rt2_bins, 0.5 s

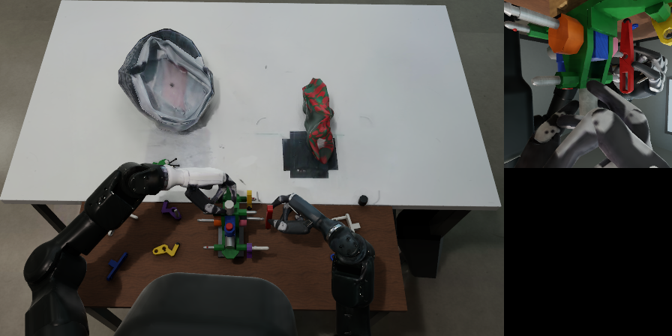R 450 -64 124, -5 100 2, 100 5 1, 18, tips -74 91 151, -80 133 160, -83 101 130, -110 121 131, -96 103 84. L 445 26 170, -63 -73 -27, 75 -66 1, 20, tips 65 99 154, 69 143 159, 74 111 130, 101 133 132, 88 112 84. Camera 28 -40 1102, 49 2 -87, 5 -100 1

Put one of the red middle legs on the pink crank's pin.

0 127 134 127 128 128 128 255 128 128 128 128 128 128 128 128 128 128 128 128 128 128 128 128 128 128 128 128 128 255 128 128 128 128 128 128 128 128 128 128 128 128 128 128 128
